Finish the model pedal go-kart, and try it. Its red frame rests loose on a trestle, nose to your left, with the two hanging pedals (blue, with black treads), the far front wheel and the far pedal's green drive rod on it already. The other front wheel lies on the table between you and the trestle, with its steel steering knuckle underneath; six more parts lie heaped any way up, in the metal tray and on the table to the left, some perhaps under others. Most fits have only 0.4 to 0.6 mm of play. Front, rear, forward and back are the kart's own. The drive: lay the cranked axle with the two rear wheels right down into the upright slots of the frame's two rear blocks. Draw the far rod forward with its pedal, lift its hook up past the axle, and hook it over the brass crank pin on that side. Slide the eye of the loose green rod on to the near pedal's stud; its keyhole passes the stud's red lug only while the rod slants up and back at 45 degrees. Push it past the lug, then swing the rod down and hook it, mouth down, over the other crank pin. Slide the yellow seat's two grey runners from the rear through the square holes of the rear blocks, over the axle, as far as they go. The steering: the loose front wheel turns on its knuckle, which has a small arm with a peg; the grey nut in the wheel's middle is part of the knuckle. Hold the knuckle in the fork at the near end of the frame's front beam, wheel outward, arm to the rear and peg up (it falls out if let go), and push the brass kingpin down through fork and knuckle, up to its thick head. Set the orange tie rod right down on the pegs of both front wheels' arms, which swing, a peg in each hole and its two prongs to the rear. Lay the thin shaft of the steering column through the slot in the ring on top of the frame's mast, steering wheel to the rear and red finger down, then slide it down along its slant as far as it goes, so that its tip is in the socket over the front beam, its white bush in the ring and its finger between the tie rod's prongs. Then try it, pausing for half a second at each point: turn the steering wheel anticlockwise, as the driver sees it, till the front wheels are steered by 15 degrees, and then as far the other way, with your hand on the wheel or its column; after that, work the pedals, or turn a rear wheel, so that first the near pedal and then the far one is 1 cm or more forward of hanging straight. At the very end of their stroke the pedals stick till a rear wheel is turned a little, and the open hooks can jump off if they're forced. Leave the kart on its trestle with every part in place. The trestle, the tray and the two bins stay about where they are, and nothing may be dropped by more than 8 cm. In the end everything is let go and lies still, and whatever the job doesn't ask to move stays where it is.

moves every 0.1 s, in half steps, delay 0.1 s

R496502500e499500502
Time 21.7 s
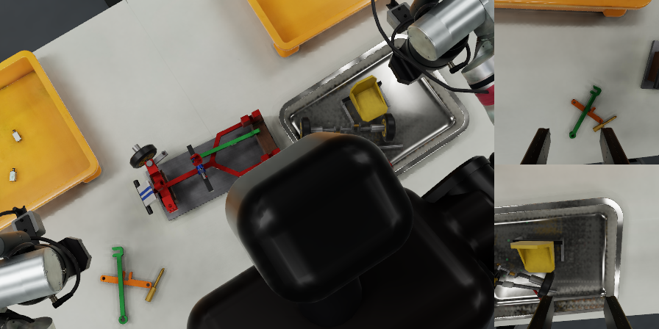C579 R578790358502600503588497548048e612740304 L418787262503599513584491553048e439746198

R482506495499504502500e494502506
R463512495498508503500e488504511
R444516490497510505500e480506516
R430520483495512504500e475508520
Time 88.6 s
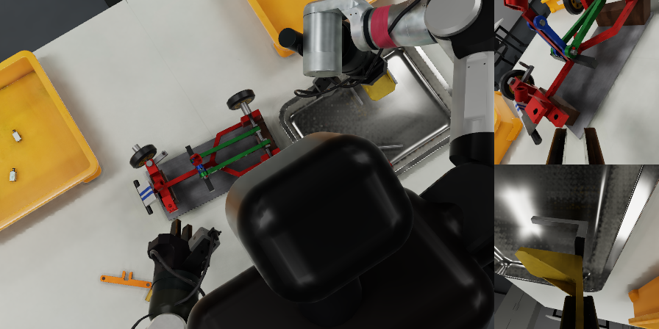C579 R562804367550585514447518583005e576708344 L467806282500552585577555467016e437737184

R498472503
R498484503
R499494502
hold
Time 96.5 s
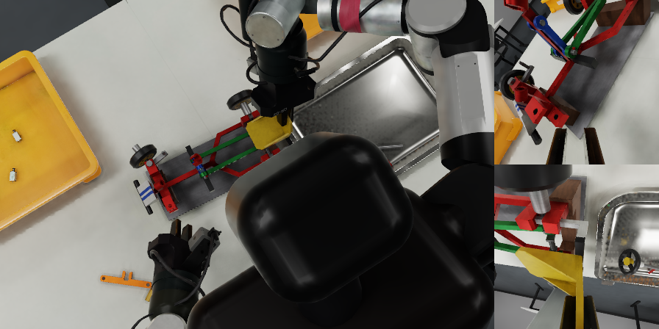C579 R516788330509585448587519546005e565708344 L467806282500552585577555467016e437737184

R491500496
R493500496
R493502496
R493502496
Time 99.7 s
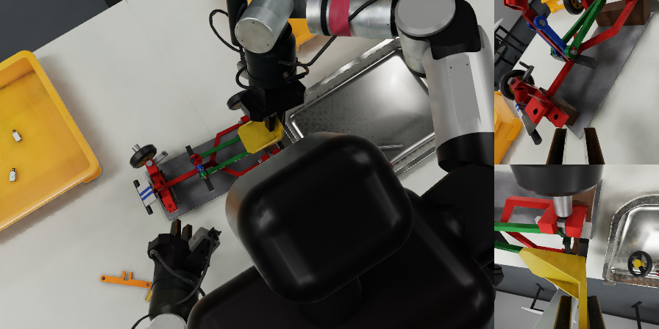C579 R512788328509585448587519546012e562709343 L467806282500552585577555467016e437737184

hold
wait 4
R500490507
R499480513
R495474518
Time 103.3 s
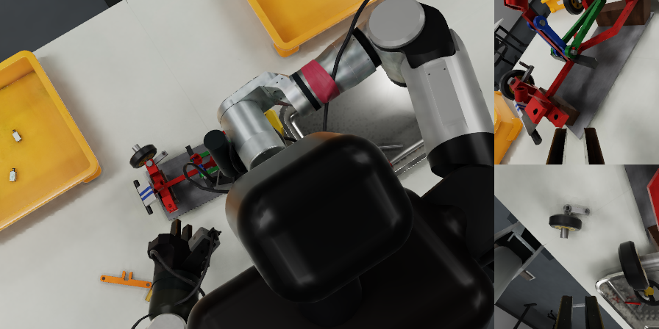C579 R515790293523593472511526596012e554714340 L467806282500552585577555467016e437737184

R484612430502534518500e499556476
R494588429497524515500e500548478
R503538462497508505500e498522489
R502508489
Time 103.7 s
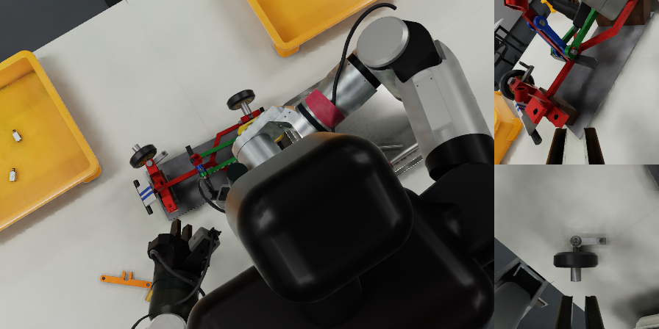C579 R512807282509595470525528593012e554721337 L467806282500552585577555467016e437737184

hold
hold
hold
R499512497500500500515
R499524494499500502515
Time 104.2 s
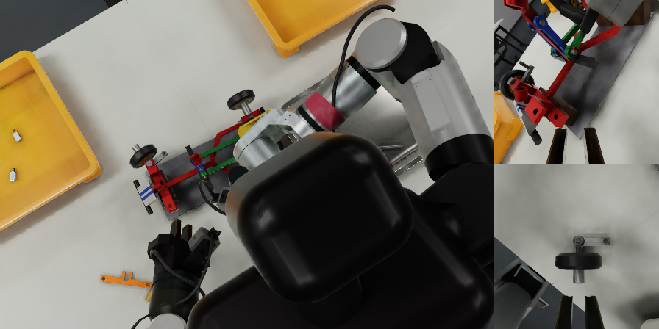C579 R512807282509595469525528593017e553722336 L467806282500552585577555467016e437737184

R501528491497500501510
R504526491
R503524492
R503522492
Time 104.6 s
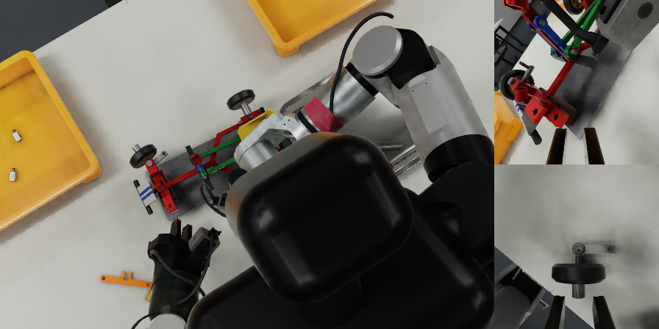C579 R512813280508594468525529592027e553724335 L467806282500552585577555467016e437737184

R503518492
R502516494
R500512496
R502510497
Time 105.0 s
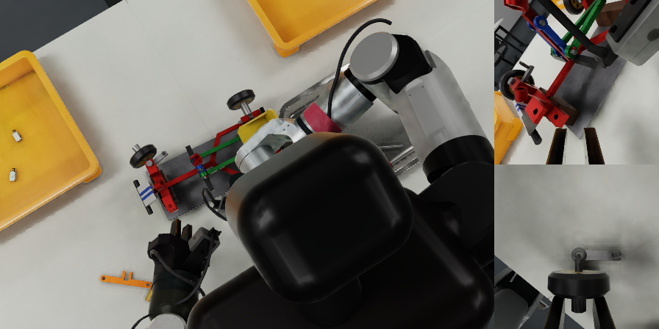C579 R512816279508594468525529592027e553726333 L467806282500552585577555467016e437737184

R502506497500500500473
R501504498500500500473
R501502498500500500486
R501502498500500500487
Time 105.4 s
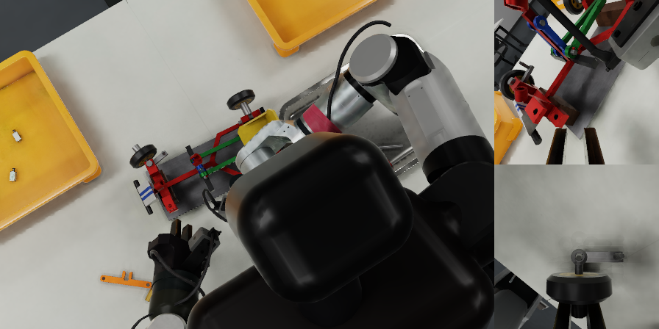C579 R513816279508594468525529592014e553727333 L467806282500552585577555467016e437737184

R500502500500500500487
R500502500500500500487
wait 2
R500490500
R500478500
R500468500
R499468502
R499476502
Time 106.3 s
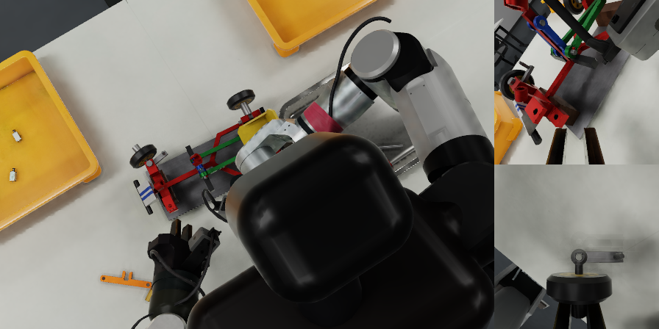C579 R513811279508594468525529592014e553725334 L467806282500552585577555467016e437737184

R498488503
R499496502
hold
hold
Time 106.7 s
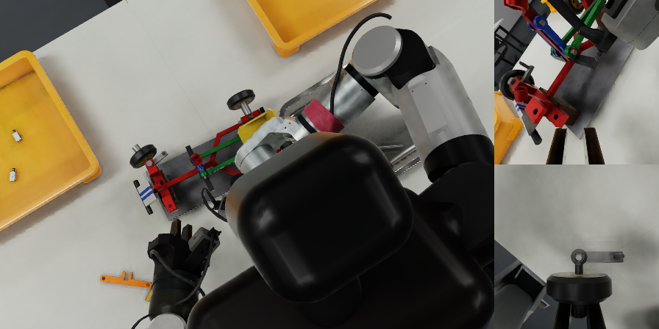C579 R513810279508594468525529592014e554724335 L467806282500552585577555467016e437737184

R499494502500504500490e503500502
R496482500496512500490e516500505
R493466500489522498490e533502507
R492450502484532499490e550500511
R492436509481540500490e566498512
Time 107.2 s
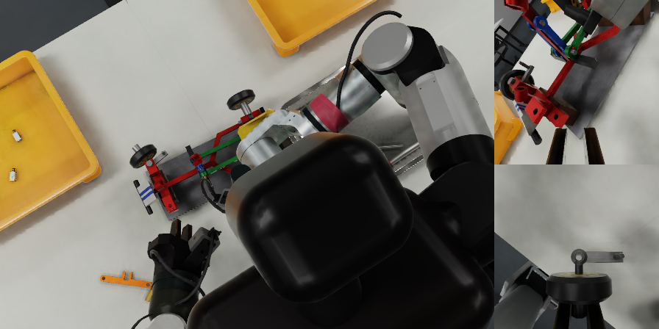C579 R511804279504592461538535586014e560724336 L467806282500552585577555467016e437737184

R494424520482546498490e578496512
R497416534482548498490e587490509
R507412545484548499490e594484506
R519412555488548497490e599476502
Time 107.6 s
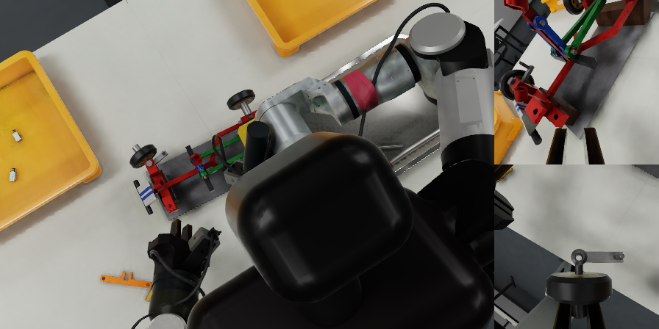C579 R511787285490586451564544563014e576721338 L467806282500552585577555467016e437737184

R530412557491546496490e597468498
R538414558496542495490e594460494
R548422555500536493490e586454492
R552430545503530492490e577452488
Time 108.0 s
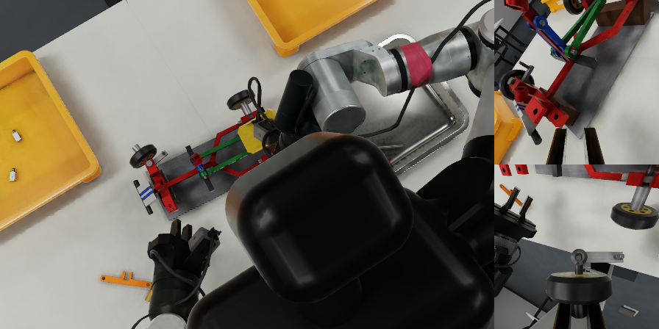C579 R518769296478585452581543539014e594714338 L467806282500552585577555467016e437737184

R554440535505524492490e566450486
R550452525507518493490e554452487
R543462518507514493490e541458488
R533474512505510492490e527470491
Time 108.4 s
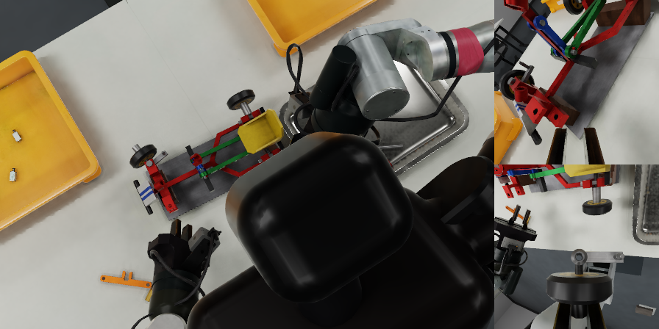C579 R527759301476588459588537528014e605706335 L467806282500552585577555467016e437737184

R522486507503504495490e515482495
R511494502e507492497
hold
hold
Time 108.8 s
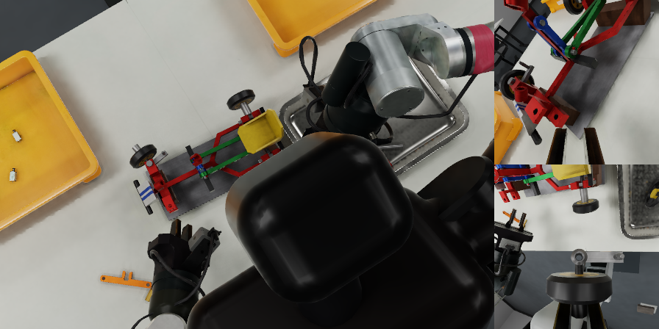C579 R530757302477589461590535527014e608703334 L467806282500552585577555467016e437737184

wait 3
R498502503500504500490e500502500
R493508510501512498490e501508498
R488518523502522497490e500516496
R482528536502532497490e503522492
